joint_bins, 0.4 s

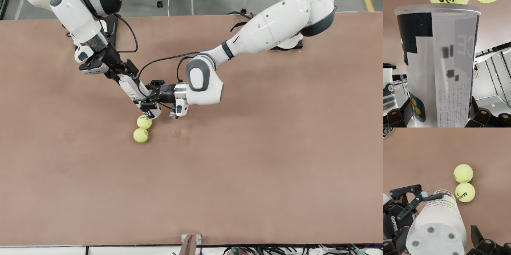R joints 21 -20 19 -155 39 163 23, 396 -220 247, 31 37 -87, -21 -87 -45, 85. L joints -18 54 -47 -89 -86 154 -23, 417 -202 196, -14 -96 -26, 95 -20 26, 75. Camera 864 34 1031, -34 -2 -94, 1 100 -2

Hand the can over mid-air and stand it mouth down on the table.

128 128 129 128 134 128 121 255 128 128 128 128 128 128 128 104
